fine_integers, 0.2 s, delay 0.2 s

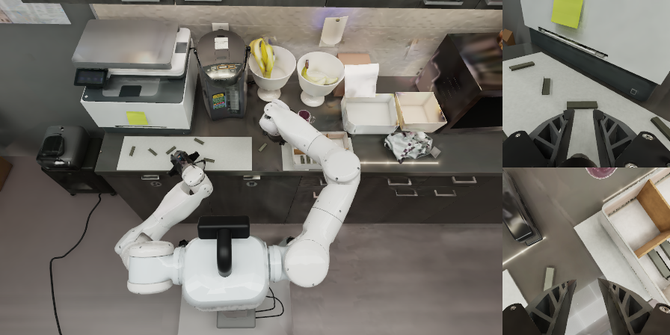R 556 -199 83, 23 -16 -96, -55 -84 1, 21. L 517 243 51, 76 50 -42, 59 -79 14, 20. Camera -158 -44 1167, 48 -3 -88, -3 -100 2
55592,-19874,8334,29034,-8616,4080,2145,51682,24256,5118,-23060,-8861,-15502,2001

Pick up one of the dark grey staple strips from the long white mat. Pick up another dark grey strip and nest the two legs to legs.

56331,-16134,6931,28654,-10047,3863,2114,52577,28606,5593,-22495,-9944,-13312,2032
